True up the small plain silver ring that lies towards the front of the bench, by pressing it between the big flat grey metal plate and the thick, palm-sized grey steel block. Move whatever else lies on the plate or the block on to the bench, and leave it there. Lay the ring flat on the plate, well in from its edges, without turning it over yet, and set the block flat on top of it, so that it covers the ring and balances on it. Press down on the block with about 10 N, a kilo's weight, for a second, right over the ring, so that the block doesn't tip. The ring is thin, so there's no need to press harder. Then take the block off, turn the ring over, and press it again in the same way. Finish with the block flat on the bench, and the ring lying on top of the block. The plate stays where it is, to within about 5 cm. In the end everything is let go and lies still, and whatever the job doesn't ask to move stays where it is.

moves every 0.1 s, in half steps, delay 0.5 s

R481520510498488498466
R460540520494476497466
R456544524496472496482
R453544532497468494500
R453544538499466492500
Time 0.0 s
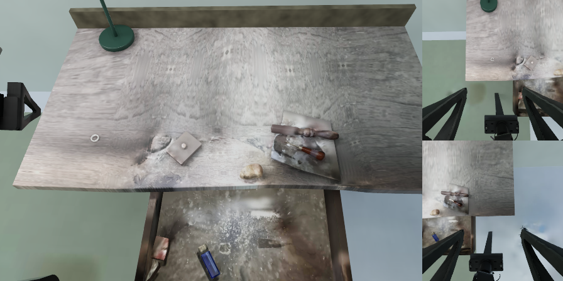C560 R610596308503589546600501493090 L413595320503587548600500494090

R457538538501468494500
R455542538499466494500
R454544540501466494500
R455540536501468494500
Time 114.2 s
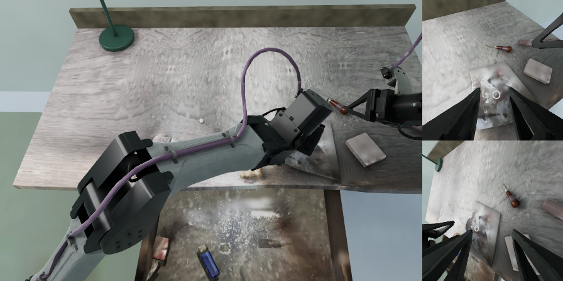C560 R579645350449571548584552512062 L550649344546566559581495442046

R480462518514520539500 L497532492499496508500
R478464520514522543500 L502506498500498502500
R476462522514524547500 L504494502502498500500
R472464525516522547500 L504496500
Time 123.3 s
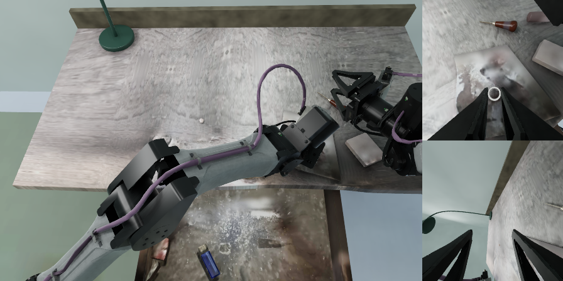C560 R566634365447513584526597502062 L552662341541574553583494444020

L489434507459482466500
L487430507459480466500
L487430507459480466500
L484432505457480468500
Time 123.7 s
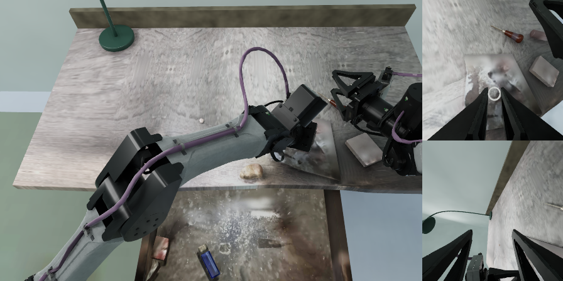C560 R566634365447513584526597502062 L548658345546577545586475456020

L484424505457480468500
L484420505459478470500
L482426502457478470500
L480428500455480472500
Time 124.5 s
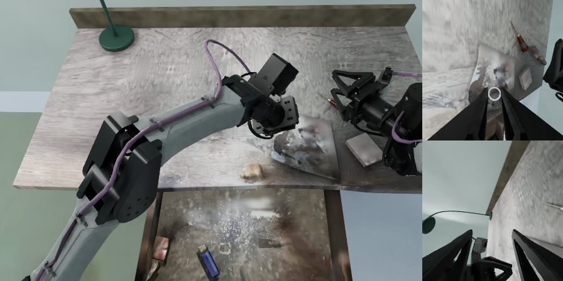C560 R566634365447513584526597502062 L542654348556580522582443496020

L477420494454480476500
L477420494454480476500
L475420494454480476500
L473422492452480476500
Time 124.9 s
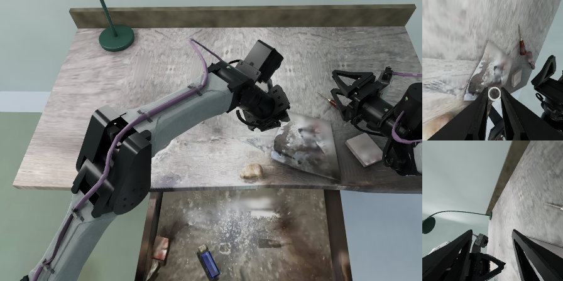C560 R566634365447513584526597502062 L538651348562578511576437519020

L471418493452482476500
L473412492452482476500
L473406492454482476500
L473408490452482478500
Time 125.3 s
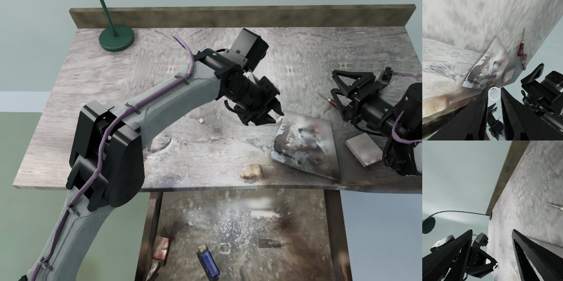C560 R566634365447513584526597502062 L534647349567574501567439542020

L471410489450484479500
L471406489450484479500
R471500491500494500500 L475422488454486480500
R442500483500488500500 L481440486459488486500
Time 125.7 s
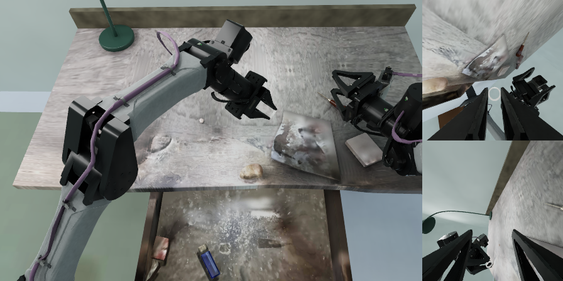C560 R566634365447513584526597502062 L530643349572569493558446561020

R417500476500482500500 L487450485463492487500
R440498481500486500500 L491454487473496488500
R446498481500488500500 L497468490481498492500
R442498479502486500500 L499488492485498493500
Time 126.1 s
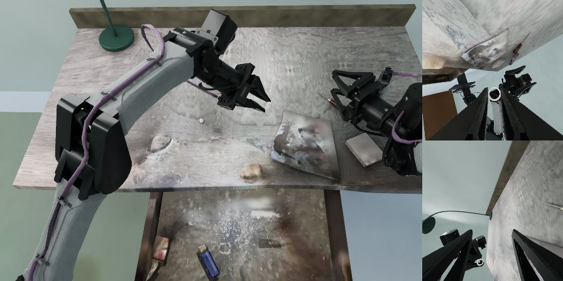C560 R565634365447513584526597502062 L526636349579560485546460579020

R427498473502484500500 L501502492488500497500
R442498477502486500500 L501504494490500497500
R443498475502486500500 L501508494490502497500
R445498473500486500500 L501514494490502497500
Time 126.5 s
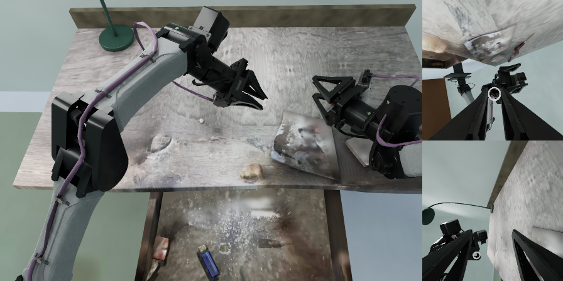C560 R553634361439513578526597504062 L524633348581555480541472587020

R439498472502486500500 L501518494490502499500
R437498468502484500500 L501508494492502497500
R449496473502488500500 L501500494492502497500
R464498479500492500500 L501496494494502497500
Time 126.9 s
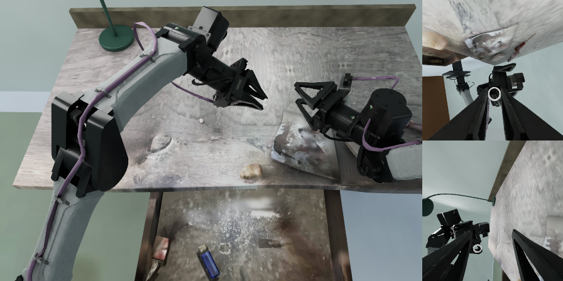C560 R542634357432513572525597506062 L524633348582554479539474588020

R474498484500494500500 L499496494494502497500
R479498488502494500500 L499494494494502497500
R483498490 L501492494494502497500
R485498491502496500500 L501492494494502497500
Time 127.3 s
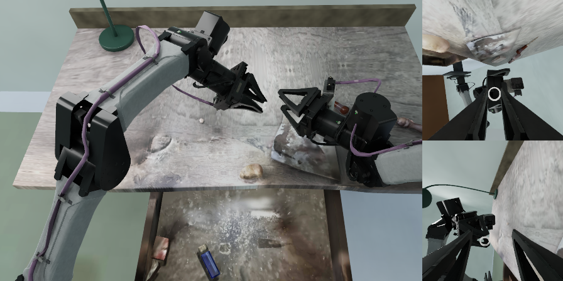C560 R534634353427513567525597508062 L524635348581554478540476589020

R485498489 L499492494494502497500
R485498491502496500500 L499492494494502497500
R485498491 L499492494494502497500
R489496495 L499492494495502494500
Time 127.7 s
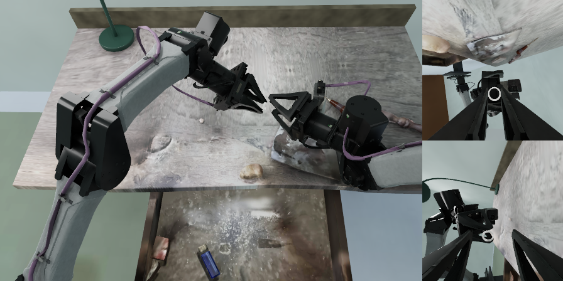C560 R528634350424513563524597509062 L524636348581554478540477589020

R496496496 L499492494495502494500
L501492494495502494500
R502496502 L499490494495502494500
R502496502 L499488494496502496500
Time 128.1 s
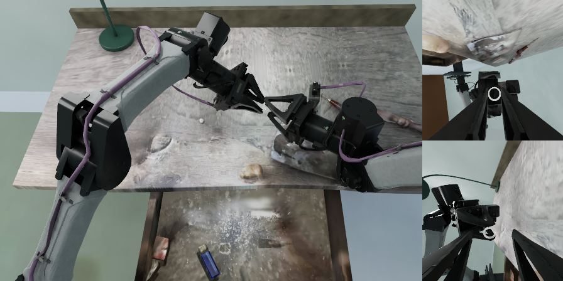C560 R525634348422513562524597510062 L524636348581554478540477589020

R502496502 L499490494496502496500
R502496502 L499490494496502496500
R502496502 L499490494494502497500
L499490494496502496500
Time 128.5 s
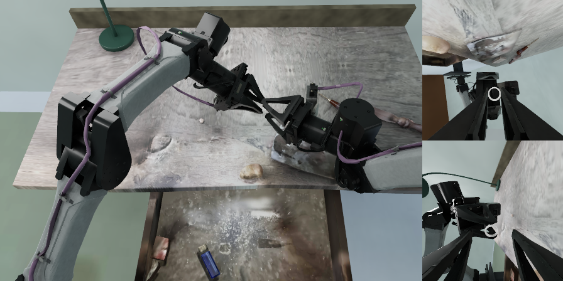C560 R524634347422513561524597510062 L524636348581554478540477589020

L499490494496502496500
L499490494496502496500
L499490494496502496500
L499490494496502496500
L499490494496502496500
R496498504500498500495 L500492496
R491498507500498500495 L498496498498500498500
R489498509500498500494 L498498502
R489498509500498500494
R489498509500498500494
R491498509500498500494
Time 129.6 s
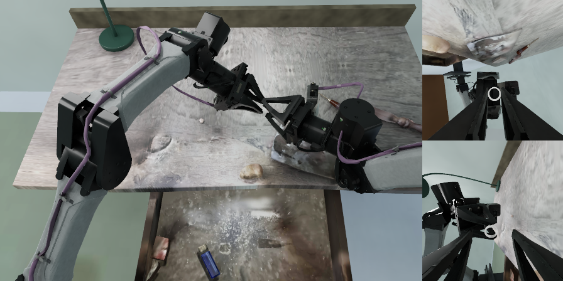C560 R524634347422513561524596511061 L524636348581554477540477589020

R493498507
R494500505
R496502502
R496502502
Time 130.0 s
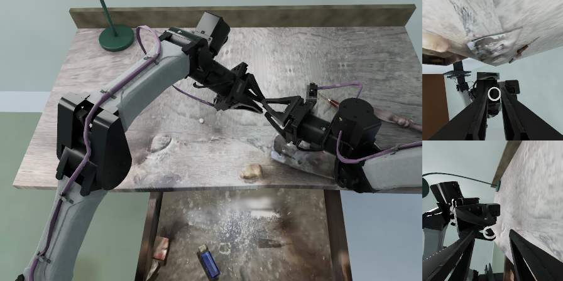C560 R524634348422513561524596511053 L524636348581554477540478589020

R496502502
R496502502
R496502502
R496502502
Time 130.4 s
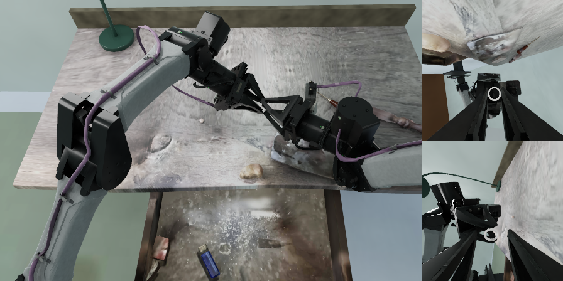C560 R523633348422512561524596512048 L524636348581554477540478589020

R496502500
hold
hold
hold
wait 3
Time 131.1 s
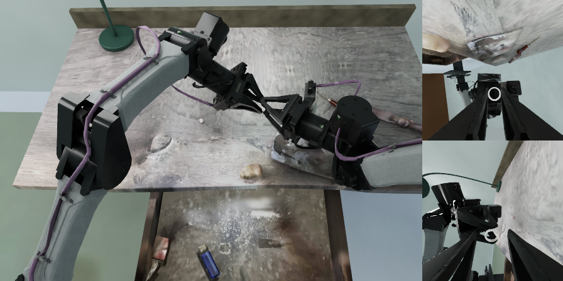C560 R523633349422512561524596512048 L524636348581554477540478589020

hold
R500498500502500500495
R500498500502500500495
R500498500502500500494
R500498500500500500494
R500498500500500502494
R500498500500500502494
R500498500500500502494
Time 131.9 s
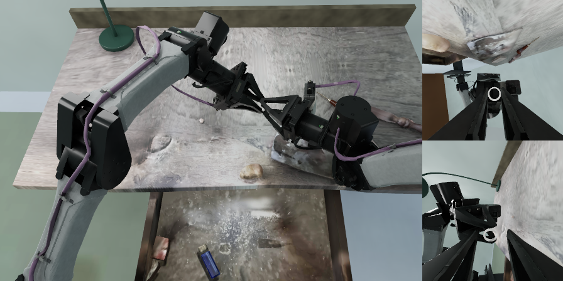C560 R523634349422513561524596511045 L524636348581553477540478589020

R500498500500500502494
R500498502500500502494
R500498500500500502494
R500496500502500502494
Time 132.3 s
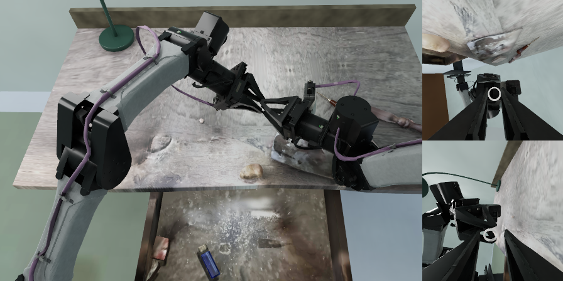C560 R523634349422513561524596511038 L524636348581553477540478589020

R500496500502500502494
R502496500500500500494
R502498502500502500494
R502500502498502500494
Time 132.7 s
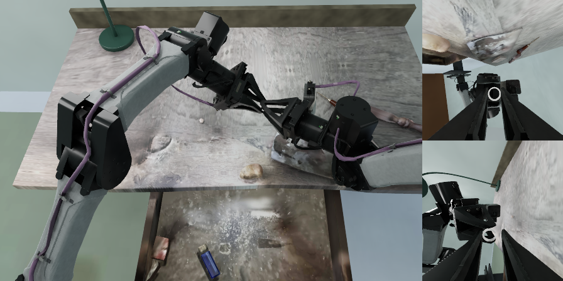C560 R523634349422513561524596511030 L524636348581553477540478589020

R502500500498502500494
R502500500498500500495
R502500500498500500507
hold
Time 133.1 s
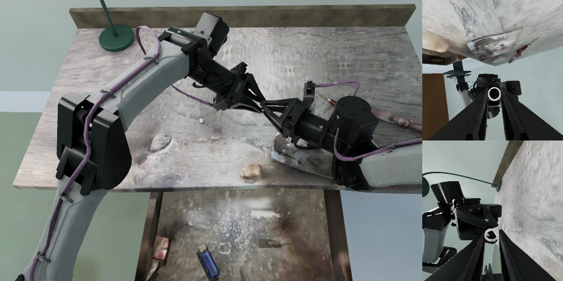C560 R523633348421512561524596512021 L524636348581553477540478589020

hold
hold
hold
L500500498502500502537
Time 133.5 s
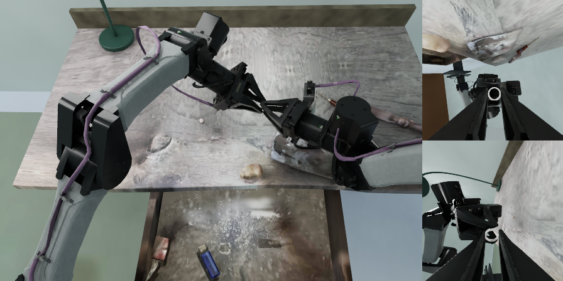C560 R523633348421512561524596512020 L524636348581553477540478589020

L500500498502500502537
L500500500502500502521
hold
R502496502
R500494500
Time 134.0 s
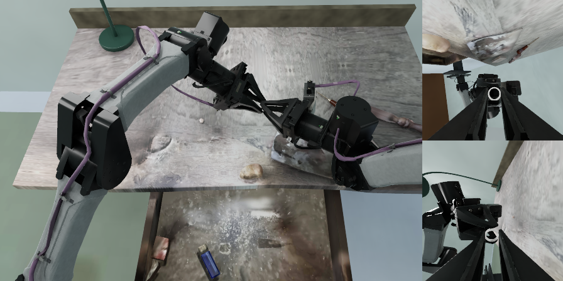C560 R523634348421512561524596512020 L524636348581553477540478589028

R500494500 L478500520502494502500
R500494500 L456500540502488502500
R500494500 L450500547502486502500
R516492495501496490500 L437500556502482502500
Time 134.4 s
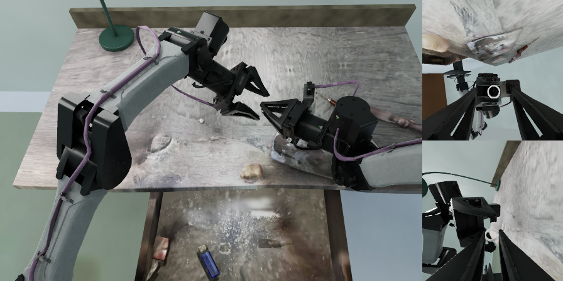C560 R523634348421513560524596511020 L524636348581554477540478589056

R529490489500494480500 L435500556502482502500
R529486487502492478500 L448500545502486502500
R533488487503488468500 L466500527502492502500
R527506485500482460500 L485500511
R525522484496480452500
R527526483495478448500
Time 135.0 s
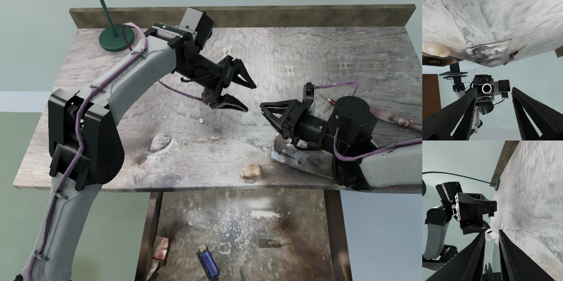C560 R523635348421516560526596509020 L516636356583554483533478592056

R528530479493478446500
R528532477493476446500
R532534475493476446500
R534534473493476444500
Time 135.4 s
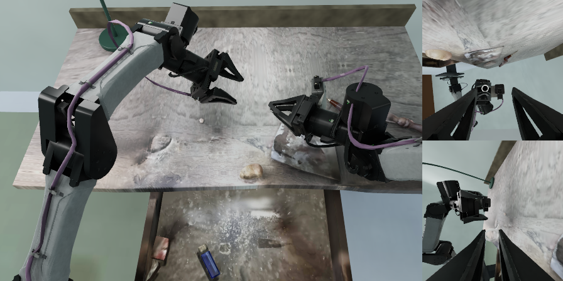C560 R527634348422525557537593510020 L511636360583554487529478593056

R538532474493478444500
R540532476493480444500
R542536476491480443500
R544544476489480443500
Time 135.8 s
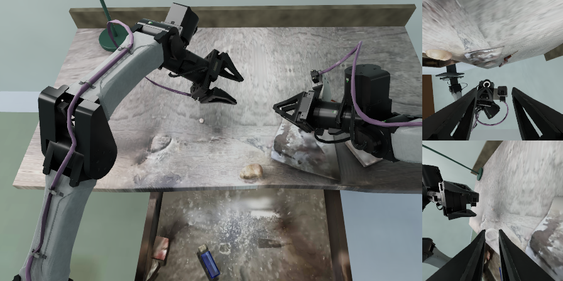C560 R531637348426547548559580512020 L511636360583554487528478593056

R544552474486480441500
R546560472485480441500
R547560469484480439500
R543554470485480441500
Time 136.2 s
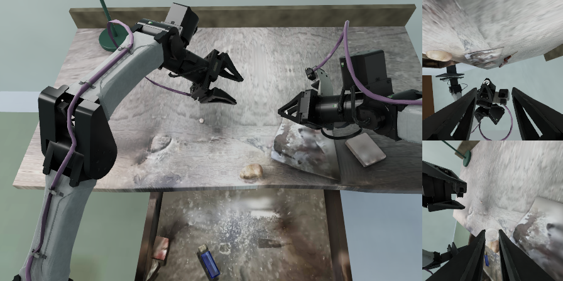C560 R534639346433562541573567517020 L511636360583554487529478593056

R542550472486480441500
R542550472486480441500
R546556472486480441500
R546562472485480441500
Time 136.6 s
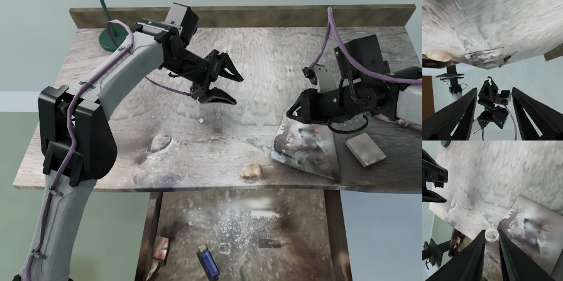C560 R541642346450580534586545523020 L511636360583554487529478593056

R542570476485482451500
R534572479488486461500
R526564481491490471500
R519556484494494480500
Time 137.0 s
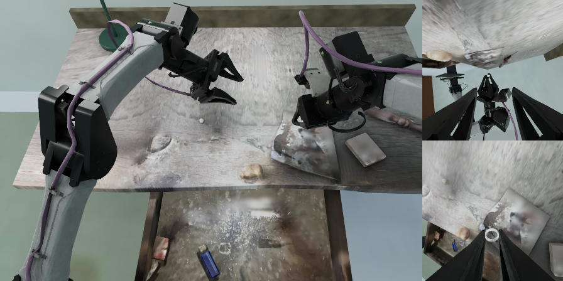C560 R545646344469591527593523530020 L511636360583554487529478593056

R515554485493494487500
R513554485493496491500
R509550485493496493500
R509544485493498493500
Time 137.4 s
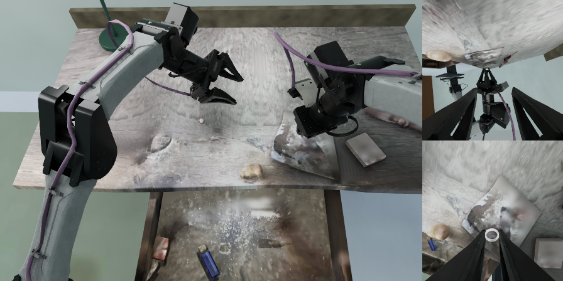C560 R549655343486597522593505536020 L511636360583554487529478593056

R509542487495498492500
R509542485495498492500
R508546483493498493500
R508542483493498493500
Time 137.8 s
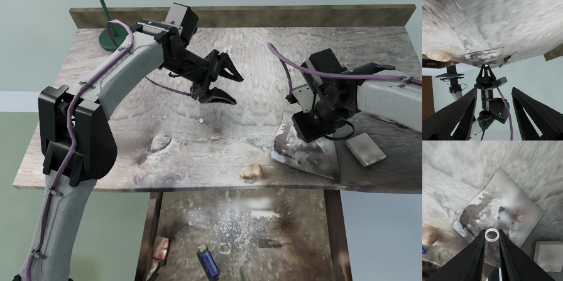C560 R550659342490597521593502538020 L511636360583554487529478593056

R507536485493498495500
R508530483493498495500
R506526483493498495500
R508528481491498493500
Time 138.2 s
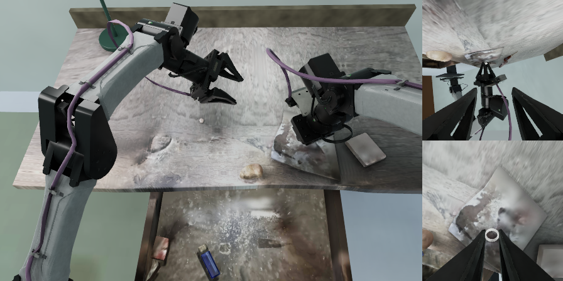C560 R550662343490597522593501538020 L511636360583554487529478593056

R508528479491498493500
R508526479491498493500
R508526481491498493500
R508526481491498493500
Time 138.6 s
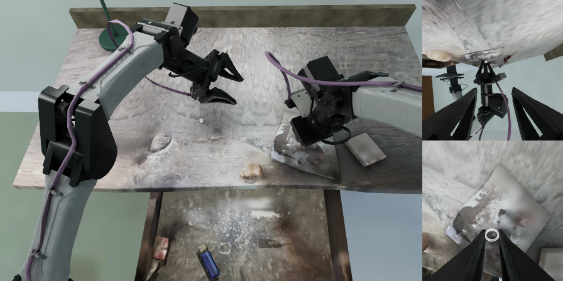C560 R550663343490597522593501538020 L511636360583554487529478593056

R508526481491498493500
R508526481491498493500
R508524481491498495500
R508522481493498495500
R506516483493498495500
R505510487496498496500
R503508490
R503508490
R503508490
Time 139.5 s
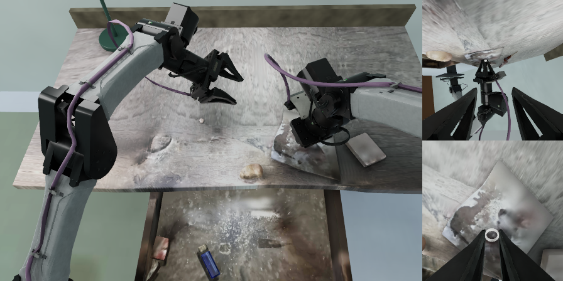C560 R550665343491597521593501538020 L511636360583554487529478593056

R503508490
R503508490
R503508490
R503506492
R503504494
R502502496
R502502496
hold
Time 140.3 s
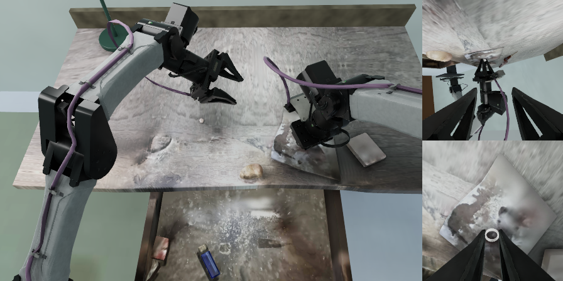C560 R551666342492598520592500539020 L511636360583554487529478593056

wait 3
R502500498500500500522
R500500500500500500522
R500500500500500500513
hold
hold
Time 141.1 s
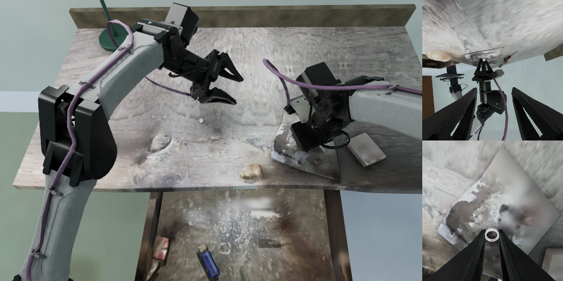C560 R551666341492598519592500539020 L511636360583554487529478593056

hold
hold
hold
hold
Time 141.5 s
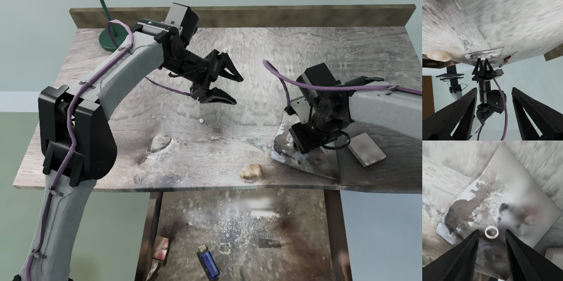C560 R551667340493598518592500539041 L511636360583554487529478593056

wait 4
R500458500502500502500
R500418500506500503500
R530396493504500502540
R556376493508498503540
R580398495508498503530
R596432497506500503509
R598470491502498502505
R567490484
R561488486500492502500
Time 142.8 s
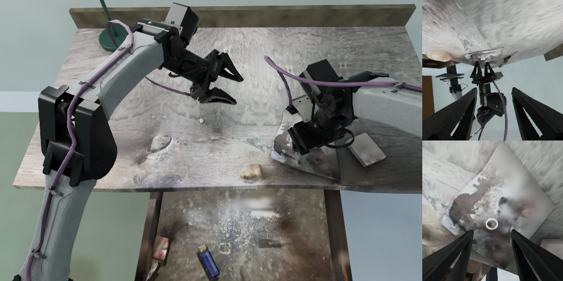C560 R552664339494599516592500539059 L511636360583554487529478593056

R566478492504492504500
R578474493504494504500
R560474496506496503500
R552488497506496503500
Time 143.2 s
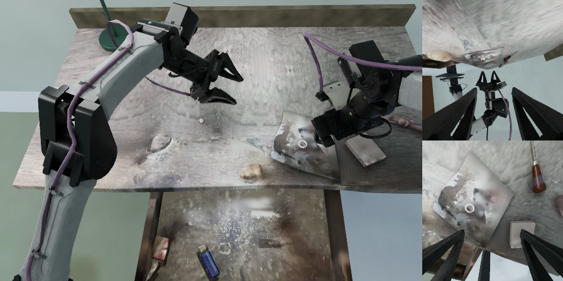C560 R566652339494598520593498538088 L511636360583554487529478593056

R544502494504494504500
R540506496507494505500
R533498505509496505500
R519502508511496505500
